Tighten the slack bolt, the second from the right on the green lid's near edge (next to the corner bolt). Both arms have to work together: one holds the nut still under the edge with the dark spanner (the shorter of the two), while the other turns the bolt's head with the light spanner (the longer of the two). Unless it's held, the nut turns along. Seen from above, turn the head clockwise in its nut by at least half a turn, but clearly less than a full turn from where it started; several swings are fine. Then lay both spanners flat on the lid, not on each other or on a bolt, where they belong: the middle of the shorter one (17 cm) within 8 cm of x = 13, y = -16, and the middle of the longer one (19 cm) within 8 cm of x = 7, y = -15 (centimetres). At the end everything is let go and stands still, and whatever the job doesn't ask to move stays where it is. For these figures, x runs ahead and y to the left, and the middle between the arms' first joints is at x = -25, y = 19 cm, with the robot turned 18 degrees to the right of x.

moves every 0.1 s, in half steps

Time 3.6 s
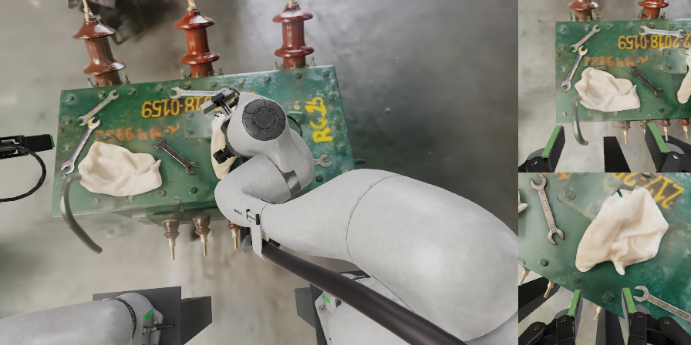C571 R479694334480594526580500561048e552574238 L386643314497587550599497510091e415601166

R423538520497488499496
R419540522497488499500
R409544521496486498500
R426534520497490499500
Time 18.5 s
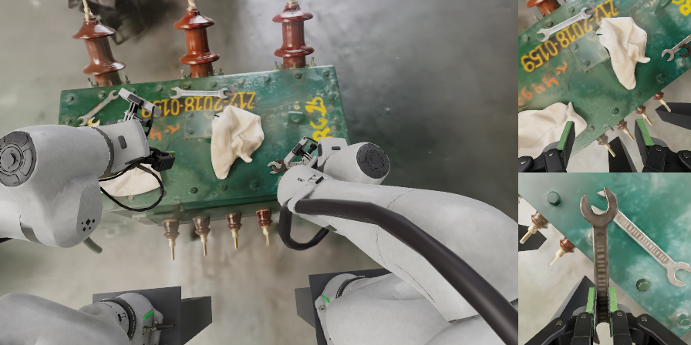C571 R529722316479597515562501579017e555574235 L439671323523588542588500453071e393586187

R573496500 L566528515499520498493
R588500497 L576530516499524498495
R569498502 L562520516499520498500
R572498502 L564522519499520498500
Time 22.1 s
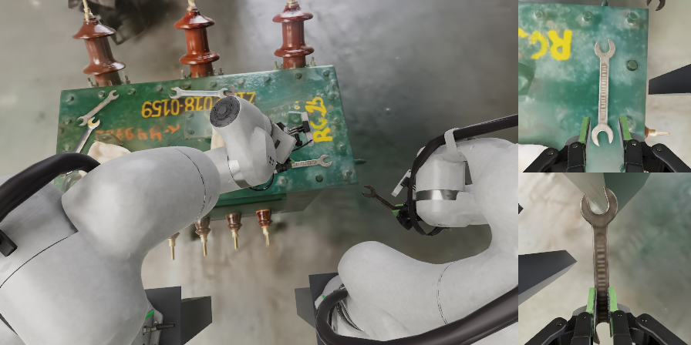C571 R601746304477596516561501579017e580581263 L517715336543590510520501402036e442587254

R455518523 L546570516498512497500e541548555
R438512522 L539574513498510497500e537550555
R428508517 L530576514498506497500
R425506511500498496490 L521562518
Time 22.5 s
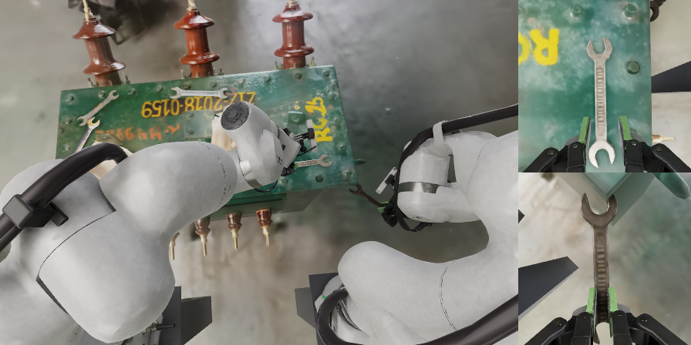C571 R589747306477596517562501579017e579582266 L522727336543590506515500401036e448593261

R429504511 L517546516
R452504511 L516526514
R462502514499494498490 L515510512
R469500519499492498490 L514500510
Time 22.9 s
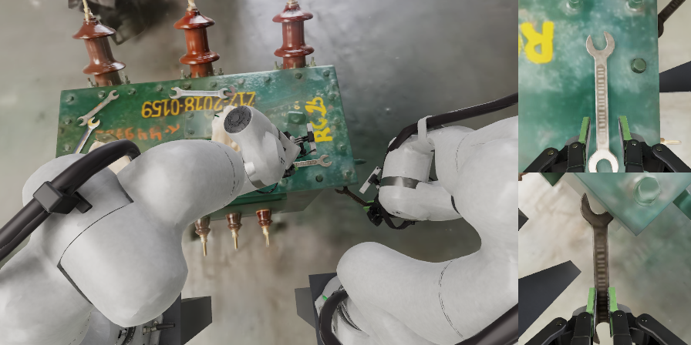C571 R579747307476596517560501580017e576581268 L522732337543590506515499401036e450597264

R474500519502492499490 L511496510
R473498521502492499490 L510496508
R477498519502492499490 L507498507
R481498519500494500490 L505500504
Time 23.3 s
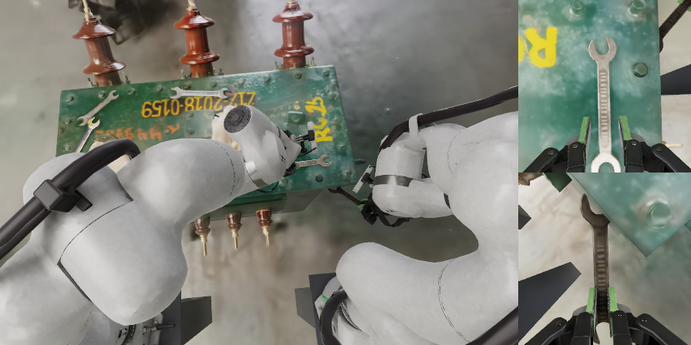C571 R575747308475595516556501583017e574581268 L523731338544589506515500401036e450597264

R484498519500494500490
R484498519501494502490
R484496519
R482496521501494502490
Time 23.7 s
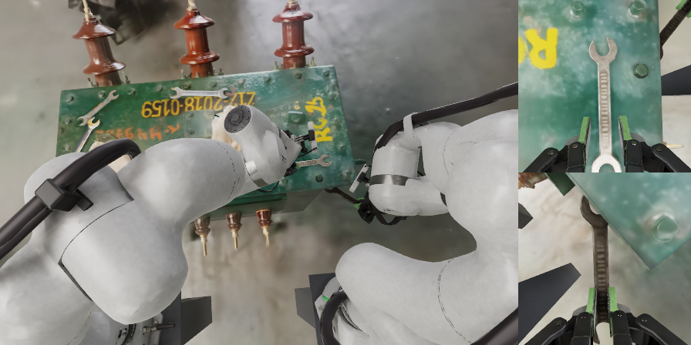C571 R572747309474595516553501585017e573581269 L524732338545589507515500401036e450597264

R488496519
R493496519
R499496517
R501496516
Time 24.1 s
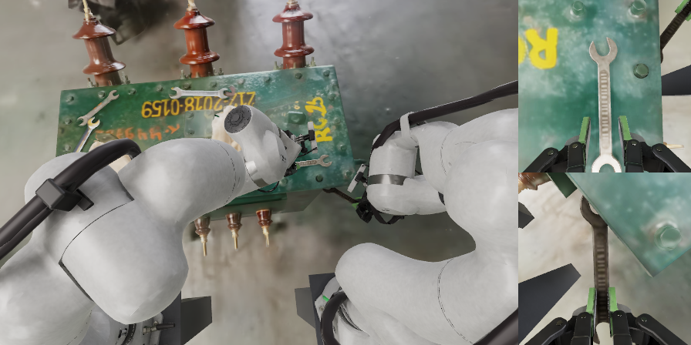C571 R571747310473595515552501586017e573581269 L524732338545589507515500401036e450597264

R501496516
R501496516
R501496516
R501496516
R501496516
R501498513
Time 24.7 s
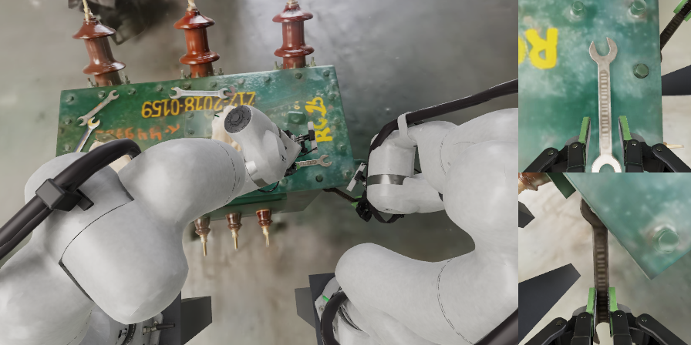C571 R571746310473595515551501586017e573581269 L524732338545589507515500401036e450597264

R502498511
R504500507
R504500507
R504500507
R504500507
R504500507
R504500507
R503500505
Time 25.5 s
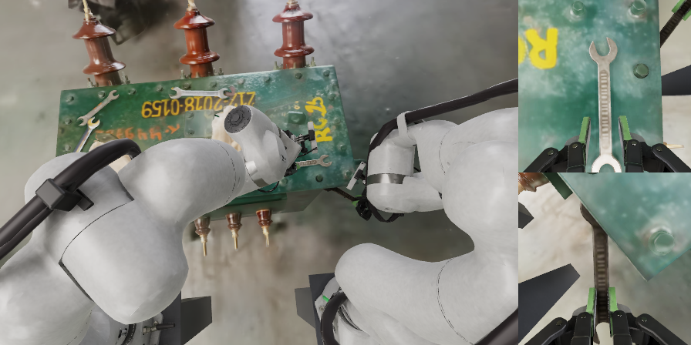C571 R571746311473595515551501586017e572581269 L524732338545589507515500401036e450597264

R502500503
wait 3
L500506500
L500512500
L500522500500502500500
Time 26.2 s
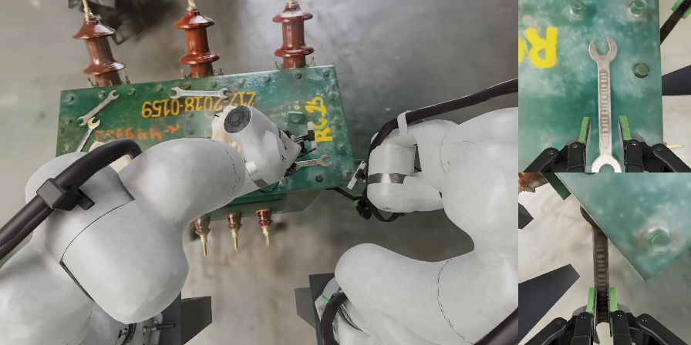C571 R571746312473595516552500586017e573581269 L523732338545589507515500401036e450597265

L501526502
L501526502
L504522502
L504518502
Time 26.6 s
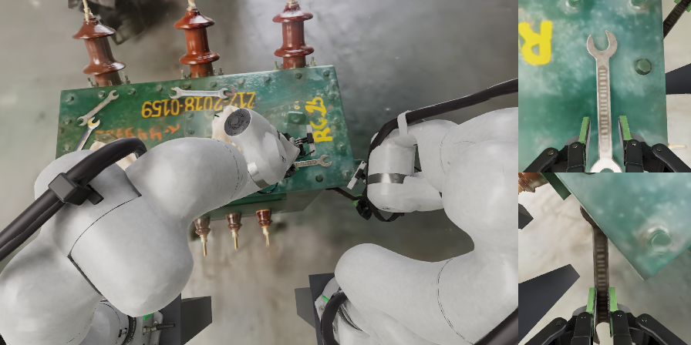C571 R571746312473595516552500586017e573581269 L523736338545589506514500401036e451599266

L504514502
L504512502
L504512502
L504512502
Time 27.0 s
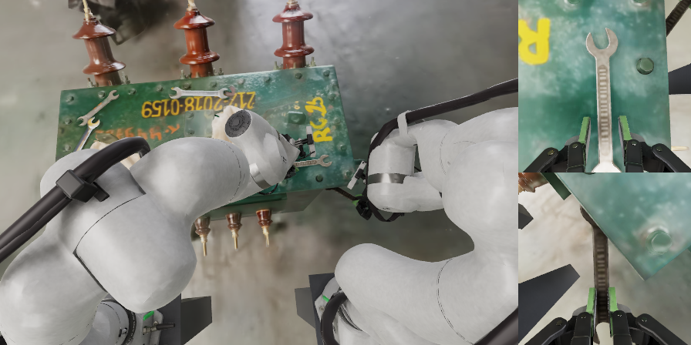C571 R571746312473595516552500586017e573581269 L523738338545589506514500401036e452600267

L503512501
L501510502
L501506502
L501504502
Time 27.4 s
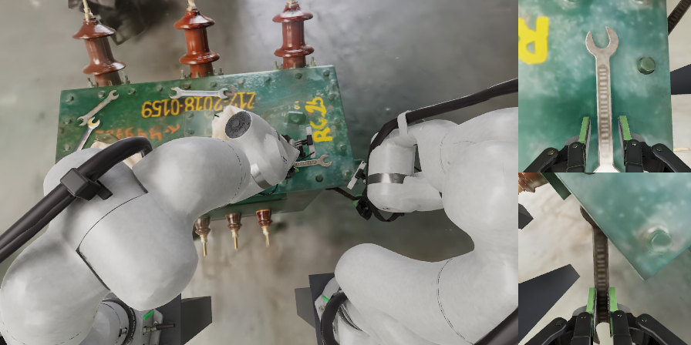C571 R571746312473595516552500586017e573581269 L524739338545589506514500401036e452601267

hold
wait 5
L500504500500500500464
L500504500500500500464
L499502498500500500467
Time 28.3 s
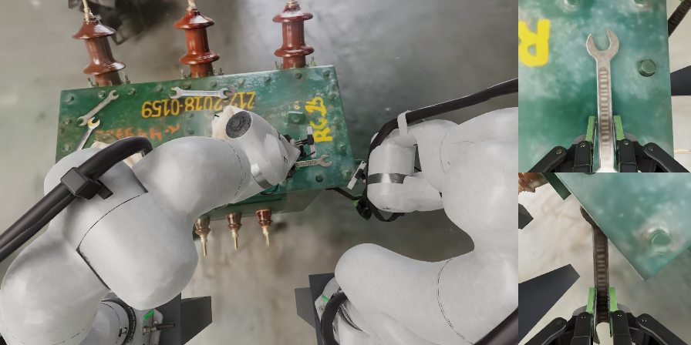C571 R571746312473595516552500586017e573581269 L524738338545589506514500401020e452601268

L496502498500500500477
L494502499500500500484
L494502499500500500484
L494502499499500503484
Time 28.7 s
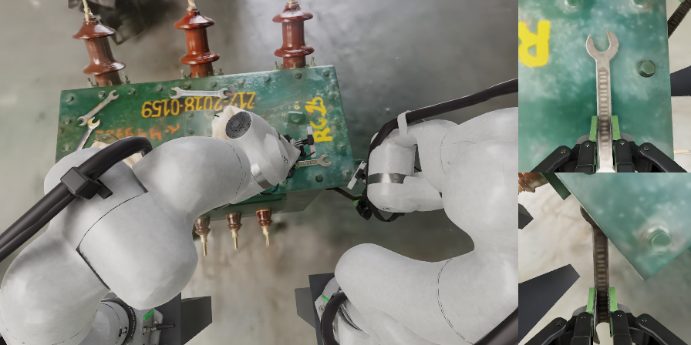C571 R571746312473595516552500586017e573581269 L524738338546589507514500401017e452601268

L494502499
L494502499
L494502499
L494502499
L494492499
L494482499
L494456499
L496430498
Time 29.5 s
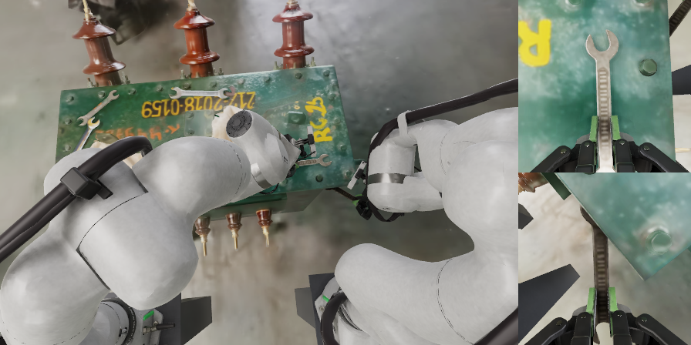C571 R571746312473595516552500586017e573581269 L524738339544589507514501401017e452601267

L497422495
L499418487
L495434480
L491452475
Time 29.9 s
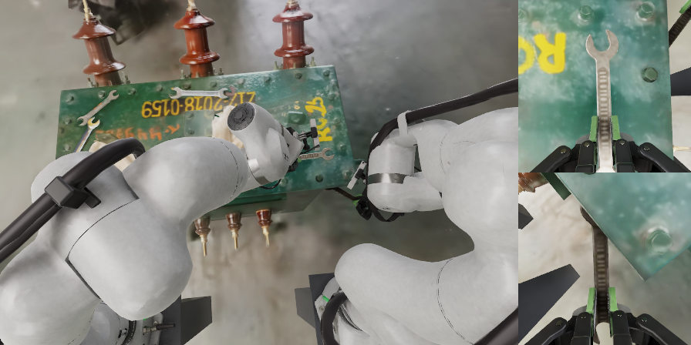C571 R571746312473595516552500586017e573581269 L525731341544589509514502401017e451598265

L490466476
L490470476
L493472481
L496474486
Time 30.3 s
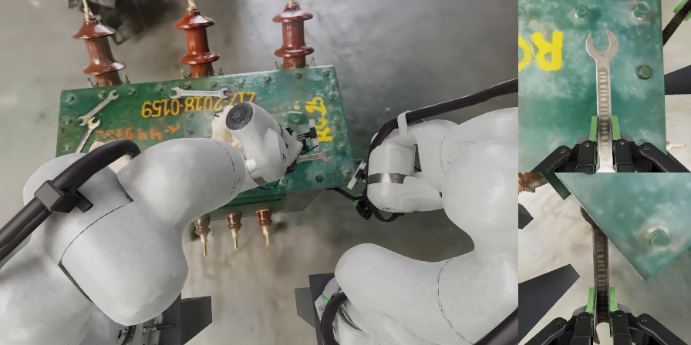C571 R571746312473595516552500586017e573581269 L524730340544590507514501401017e450597264

L497476488
L498476489
L498476489
L498476489
L498476489
L498476489
L498478489
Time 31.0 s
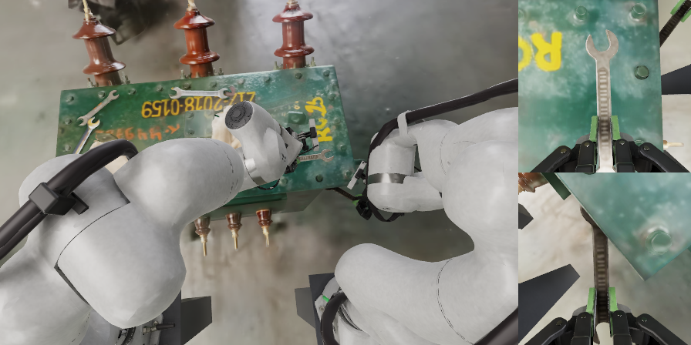C571 R571746312473595516552500586017e573581269 L524729339544590507514501401017e450596263

L497484492
L499492494
hold
hold
